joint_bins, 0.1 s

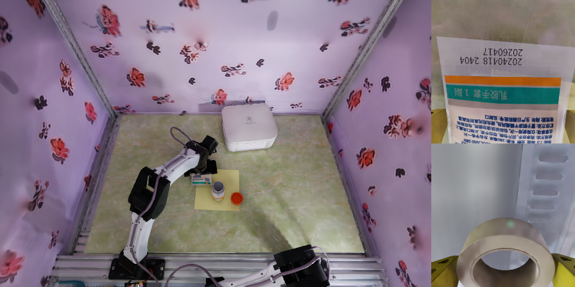R joints 106 109 71 -53 0 12, -92 12 18, 0 -1 -100, 100 7 0, 69. L joints -31 124 97 -54 -6 -39, 394 83 29, 18 2 -98, 13 -99 1, 89. Camera -83 17 985, 55 0 -83, 0 -100 0

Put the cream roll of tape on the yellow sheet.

126 118 126 128 127 126 161 128 128 128 128 128 128 255
